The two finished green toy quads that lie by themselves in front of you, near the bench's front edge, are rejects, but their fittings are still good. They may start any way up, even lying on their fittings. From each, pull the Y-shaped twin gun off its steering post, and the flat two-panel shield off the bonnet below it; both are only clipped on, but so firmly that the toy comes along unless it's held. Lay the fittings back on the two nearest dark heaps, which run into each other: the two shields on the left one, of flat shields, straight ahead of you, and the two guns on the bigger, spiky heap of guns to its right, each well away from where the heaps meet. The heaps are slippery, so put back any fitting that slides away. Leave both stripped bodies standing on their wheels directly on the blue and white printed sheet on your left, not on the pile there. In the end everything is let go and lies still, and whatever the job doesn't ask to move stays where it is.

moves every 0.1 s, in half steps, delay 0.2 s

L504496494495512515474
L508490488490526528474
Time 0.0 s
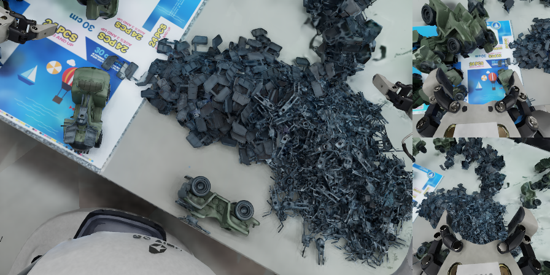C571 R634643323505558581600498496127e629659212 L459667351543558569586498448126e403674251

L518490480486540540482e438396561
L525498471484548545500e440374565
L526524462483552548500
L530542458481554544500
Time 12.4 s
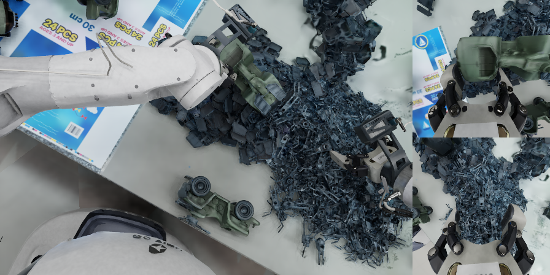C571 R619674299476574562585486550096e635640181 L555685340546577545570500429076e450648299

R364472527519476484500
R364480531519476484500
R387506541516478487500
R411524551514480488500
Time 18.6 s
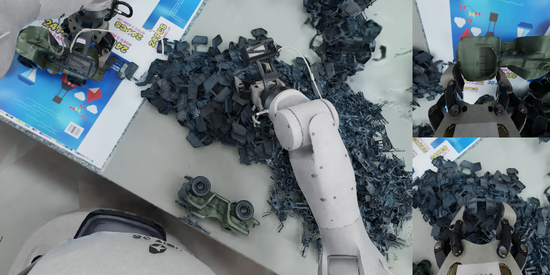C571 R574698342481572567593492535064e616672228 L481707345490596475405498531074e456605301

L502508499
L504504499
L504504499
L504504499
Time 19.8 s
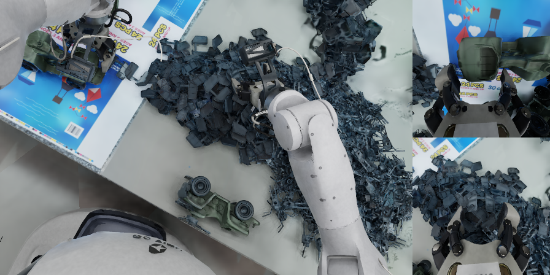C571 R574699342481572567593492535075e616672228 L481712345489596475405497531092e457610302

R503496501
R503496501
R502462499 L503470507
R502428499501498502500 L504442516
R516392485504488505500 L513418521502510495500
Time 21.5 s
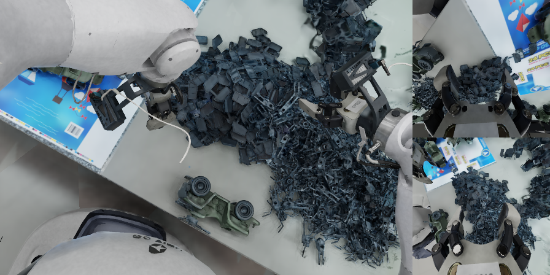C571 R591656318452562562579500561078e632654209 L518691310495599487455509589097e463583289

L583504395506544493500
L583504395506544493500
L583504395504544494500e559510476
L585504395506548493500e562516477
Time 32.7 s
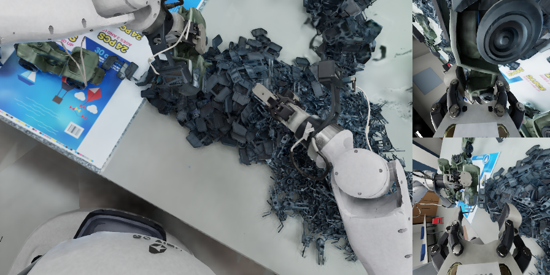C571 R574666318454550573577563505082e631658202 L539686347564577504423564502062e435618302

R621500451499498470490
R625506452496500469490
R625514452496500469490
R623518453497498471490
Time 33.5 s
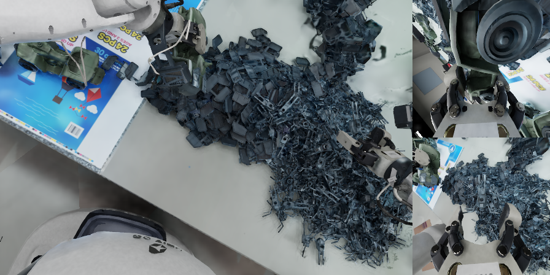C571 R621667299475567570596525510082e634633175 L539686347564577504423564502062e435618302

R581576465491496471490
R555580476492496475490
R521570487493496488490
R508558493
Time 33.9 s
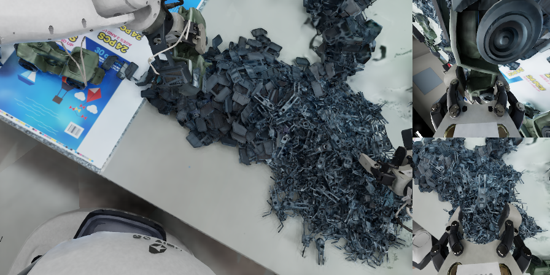C571 R640679292489574567599504513082e632628171 L539686347564577504423564502062e435618302

R500532500
R499518498
R500506500
R502506499
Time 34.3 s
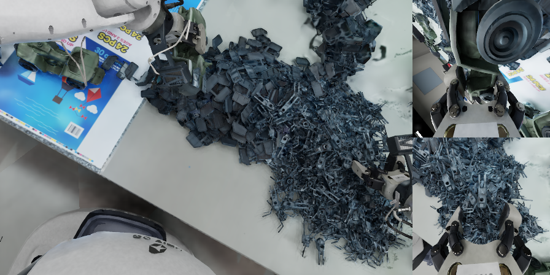C571 R641687290490576565599501514082e633629172 L539686347564577504423564502062e435618302

R502504499
R502504499
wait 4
R500502500499500498516
R500502500499500498516
R497500499500500500514
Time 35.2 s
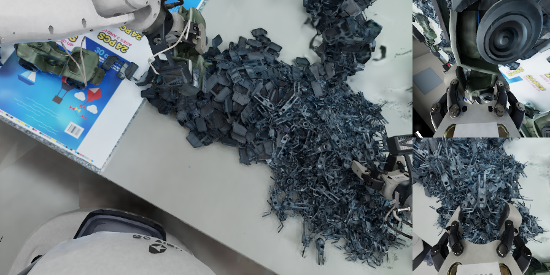C571 R642688290490576565599501514082e633629172 L539686347564577504423564502062e435618302

hold
hold
hold
hold
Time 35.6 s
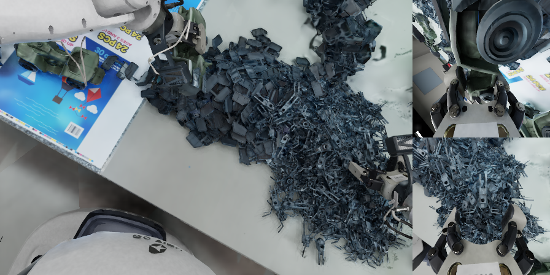C571 R641688290490576564599501514096e633629172 L539686347564577504423564502062e435618302

R498466501501500504500
R494432502503502507500
R461410516509506518500
R424410524512508530500
R390434527509506533500
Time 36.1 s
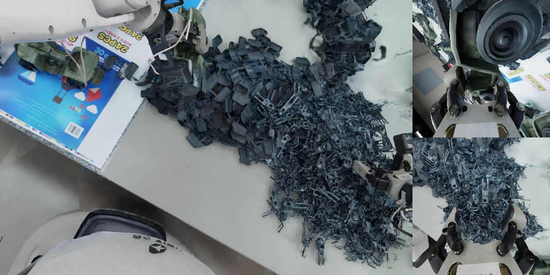C571 R639680290487575565599506512096e632628171 L539686347564577504423564502062e435618302

R381454531507506529500
R369474533506502530500
R365480535506502530500
R365488533505502528500
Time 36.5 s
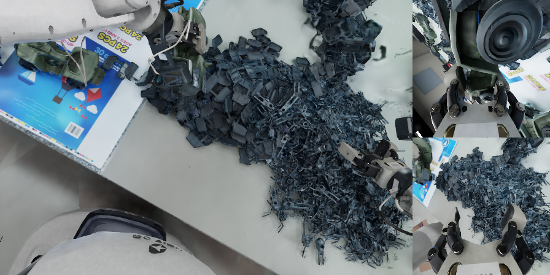C571 R619669296476567570596528507097e633630172 L539686347564577504423564502062e435618302

R364494531505500528500
R365502533505500528500
R365510533503500529500
R362520532502500532500
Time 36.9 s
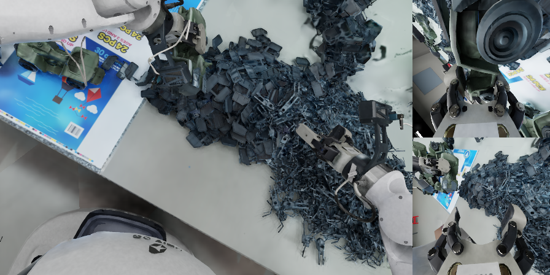C571 R596667302466559573589544505097e635637178 L539686347564577504423564502062e435618302

R365526533502498532500
R370534535500498532500
R373540538498498533500
R391546544497498531500
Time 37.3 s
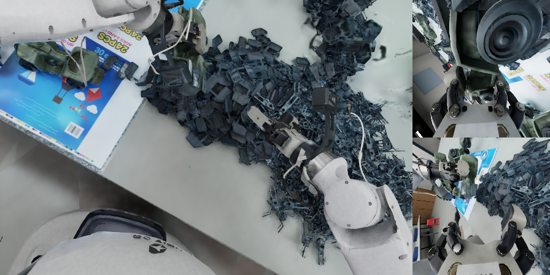C571 R567670310455548575577564505097e633653194 L539686347564577504423564502062e435618302

R408548546497498529500
R436542545497500519500
R454534542497500508500e460546544
R466524539e464534540
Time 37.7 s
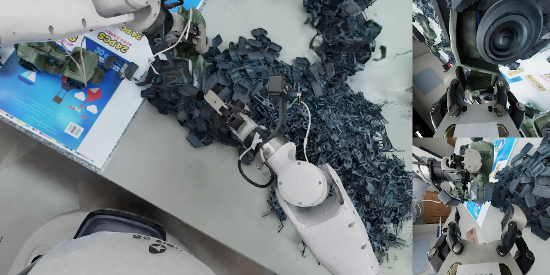C571 R547678319445538574562578505097e626669207 L539686347564577504423564502062e435618302

R469522536
R483514522
R495504509
R501498504
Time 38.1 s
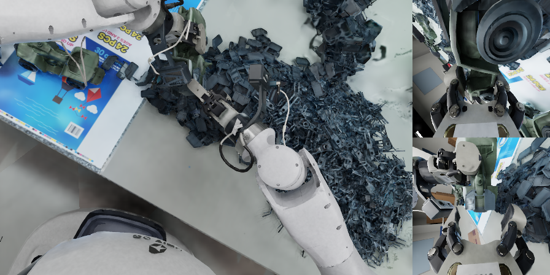C571 R541683326445538574560580504097e620675214 L539686347564577504423564502062e435618302

hold
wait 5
R500496504500498500460
R499490507500496500460
R500492506500498500460
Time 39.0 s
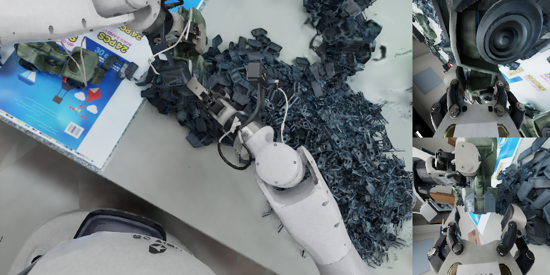C571 R540684327445538574560580504091e619676215 L539686347564577504423564502062e435618302

R501498502500500500460
R501500502500500500460
R501500502500500500460
R511492500500500500460
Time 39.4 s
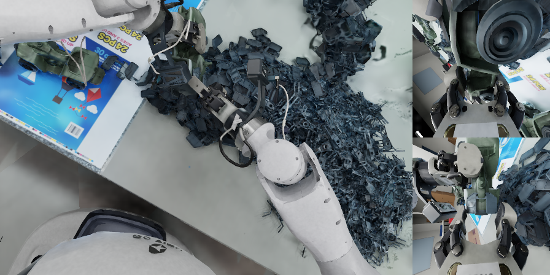C571 R540683328443538573561579505066e619675216 L539686348564577504423564502062e435617302

R521484498
R533474495
R540470497
R535474495
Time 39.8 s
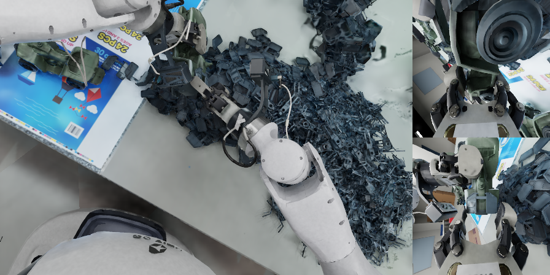C571 R542681327443538573560580505066e620674216 L539686347564576504423564502062e435617302

R527478493
R515488494
R506494498
hold
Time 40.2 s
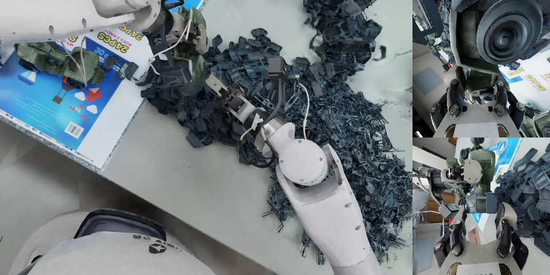C571 R548677327444538573561579505066e623671213 L539686347564576504423564502062e435618302

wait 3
R519494482502502484490
R536490466505502470490
R545502478506500450490
R548522496505500438490
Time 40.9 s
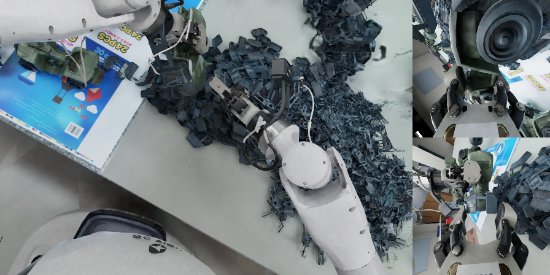C571 R551676324447541574566575505066e625669212 L539686347564577504423564502062e435618302

R546534512502498435490
R544542519499496434490
R542550524495494435490
R538554524494492436490
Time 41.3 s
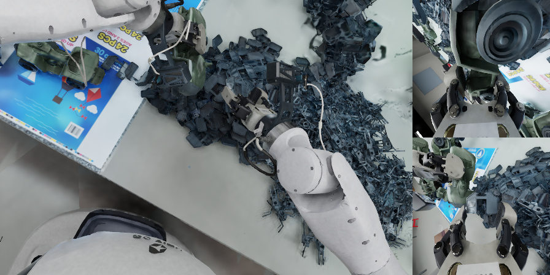C571 R561681324469558575591540508066e628660215 L539686347564577504423564502062e435618302

R526560517490492444490
R516564513489492452490
R507560506493496473490
R503552501496498491490e489522504
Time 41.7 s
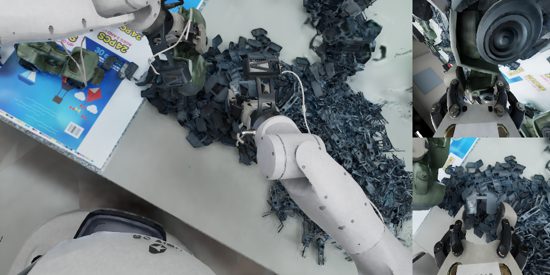C571 R568692328493570571599499512066e627654224 L539686347564577504423564502062e435618302

R500530500e494522496
R497516497
hold
hold
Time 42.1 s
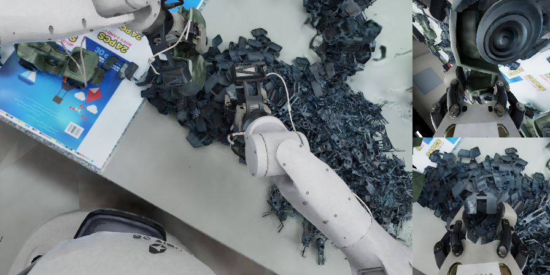C571 R569699328497572569599491513066e625655227 L539686347564577504423564502062e435618302

hold
hold
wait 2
R499502498500500500540 L499500496505510502490
R499502498500500500540 L494502491509522505490
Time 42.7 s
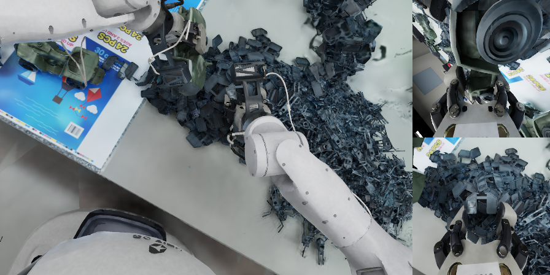C571 R569699329497572569599491513066e625656227 L539686347564577504423564502062e435617302

R499470498500492496538 L487502479514534507490
R497432499501484493518 L480504467518542508490
R491420493508462482505 L472508453518546508490
R481430484513444473500 L468512446516548509490
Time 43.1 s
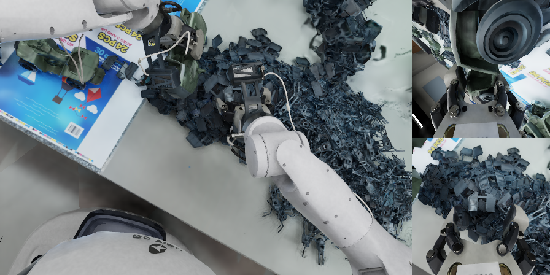C571 R568697328496573568598489518105e626654227 L537687344561579498423560521062e436616301

R472454468516438470500 L465512441516548507490
R467464461518438469500 L464512437515548505490
R460474454520440468500 L460512434514550503490
R455476453522440469500 L460514432514550503490
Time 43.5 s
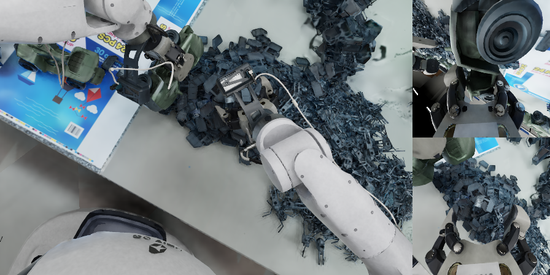C571 R562685323481569570580470552107e630648222 L530690334555583488433552553062e432612300

R452484450525440471500 L460514434512550502490
R453486452527442470500e511502468 L463512435511550500490
R449490449529442471500e507506469 L465510441510550498490
R448490450530442473500 L468510442508550499490e483508494
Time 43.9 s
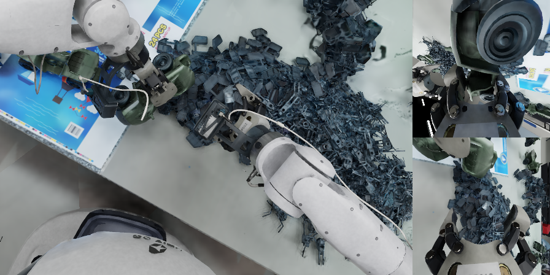C571 R552681314465563569542445572107e632645216 L522693321547585478456544578062e428610298

R449496454532446472500 L475508454507546497490e488512498
R449500460536446472500 L485504463505542496490
R446506468537446474500 L492500480503532497490
R450512477540450475500 L499500487503524497490
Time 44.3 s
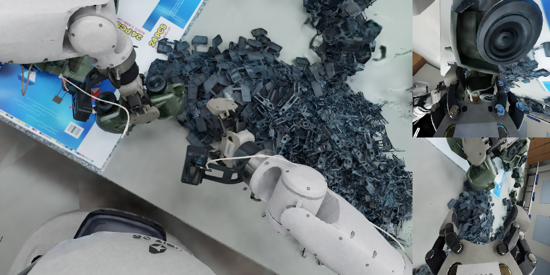C571 R541679305449556566499423564107e634646212 L515695311539587469486539591062e425611298

R450520499535458479500 L503498497503510497490
R451530518530466484500 L504498499
R454534536516482491500 L504496499
R458538541 L506496498
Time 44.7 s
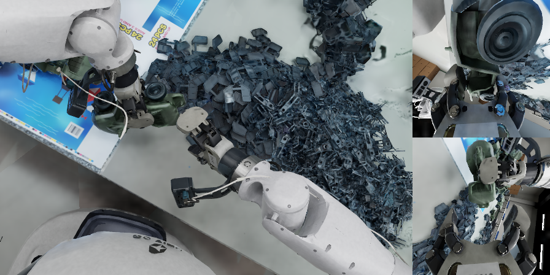C571 R531681301437548561470413538107e633647212 L514696309535587466499537593062e426611298

R461530542 L506496498
R466528538 L506496498
R481516523 L503498497e507490501
R497506508 Le507490501
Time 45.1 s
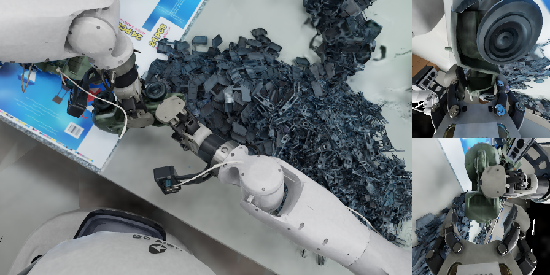C571 R521688309434547559464412530107e628651224 L514695309536587466498537593062e425611298

R503500503
R503500503
hold
hold
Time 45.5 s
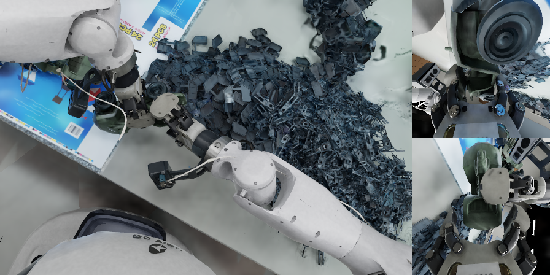C571 R520689311434547559464412530107e626652227 L514695309536587466499537593062e426610298

hold
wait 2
R500500500500500500460
R500500500500500500460
R500500500500500500460
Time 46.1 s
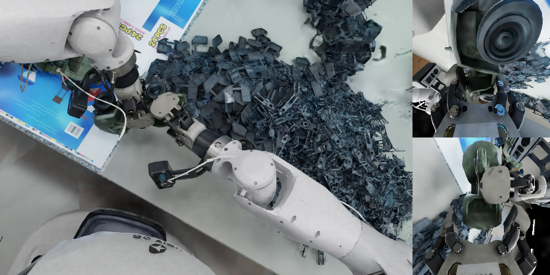C571 R520689311434547559464412530102e626652227 L514695309536587466499537593062e426610298

R502500499499500498460
R502500499499500498460
R500500500500500500460
hold
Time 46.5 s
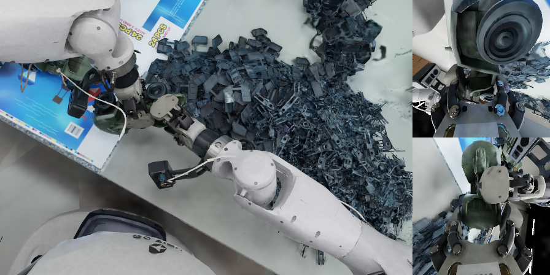C571 R520689311434546559464411529086e626652227 L514695309536587466499537593062e426610298

hold
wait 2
L501500502500500500522
L501500502500500500522
L500500500500500500519
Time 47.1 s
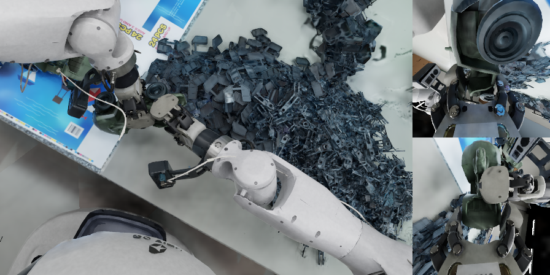C571 R520689311434547559464412529086e626652227 L514695309536587466499537593063e426610298

L500500500500500500505
hold
hold
hold
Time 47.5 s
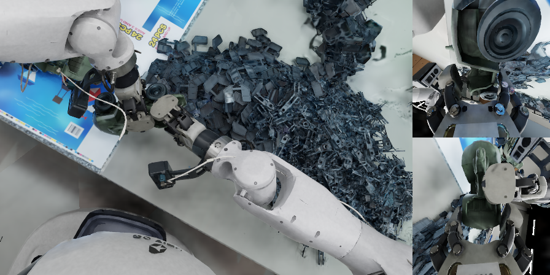C571 R520690311434547559464412530086e626652227 L514695309536587466499537593083e426610298

L489476511
L480454519
L475432534
L471424535
R494504500483500507490 L452416526
R487504501468502513490 L436412513
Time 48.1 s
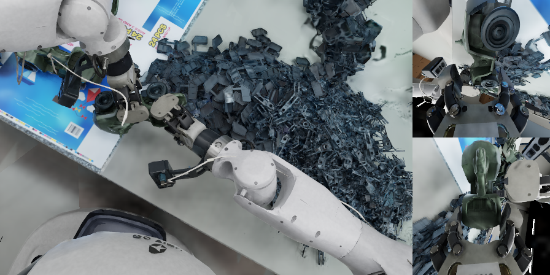C571 R520689311434546559464411529086e626652228 L510686312536586465499538592083e422607295

R470498510455504518490 L418424483
R453496512445506520490 L407440462
R443498519441508519490 L403456446
R439500520440510518490 L408462442
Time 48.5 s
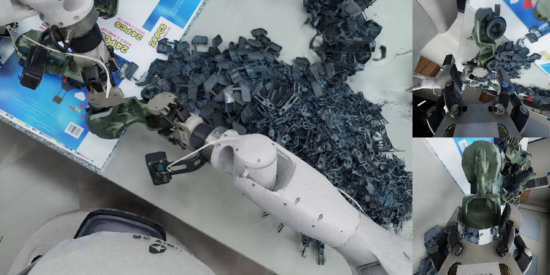C571 R516691311430554547474420554086e623653232 L496670312536587466499537593083e411602288

R437504521441512513490 L427472452
R435506520439512509490 L446478463
R438512518440512507490 L472490479
R444516521439514503490 L491498493
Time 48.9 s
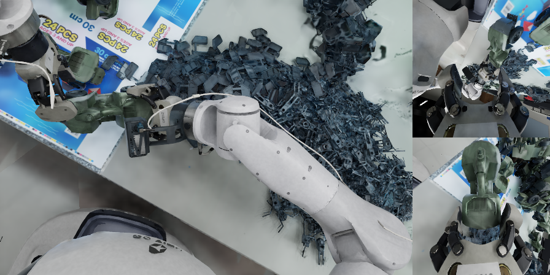C571 R503692313426563525487450586086e611654246 L479663303536587466499537593083e396605275

R459532516444512499490
R468542513452512498490
R486552508471508497490 Le504484499
R495552504486504497490 Le504482499
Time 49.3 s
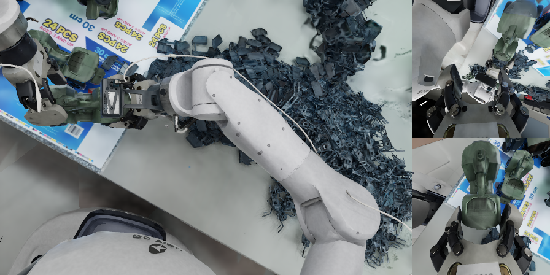C571 R493697316426567504496490599086e597652256 L477662301536587466499537593083e393606272

R499550498494500500490e488510503
R497546497e492508501
R499528496
R497510497
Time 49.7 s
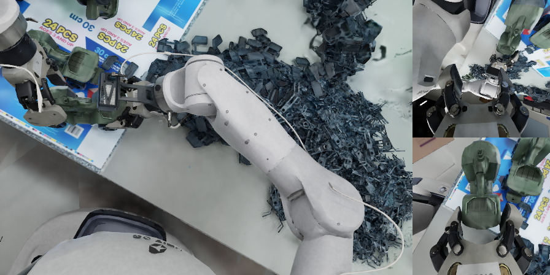C571 R492705317426568500499499600086e592654258 L477662301536587466499537593083e394604272

R497504497
R499504496
R499504496
R499504496
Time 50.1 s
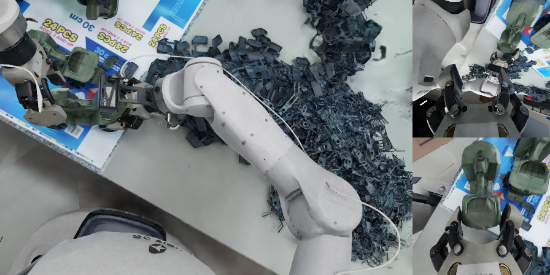C571 R492708317426568500499499600086e591654258 L477662301536587466499537593083e394604272

R499504496
R499504496
R499502498
R501502497
hold
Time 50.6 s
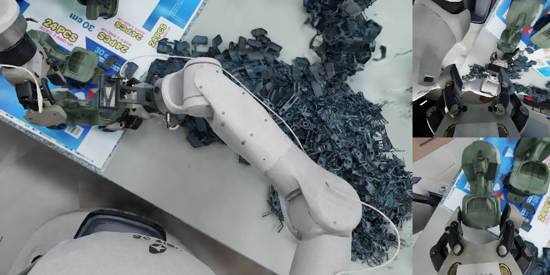C571 R492708317426567499499500600086e591654259 L477662301536587466499537593083e394604272

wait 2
R502502499499500498522
R502502499499500498522
R500502500500500500519
R497492503501502502505
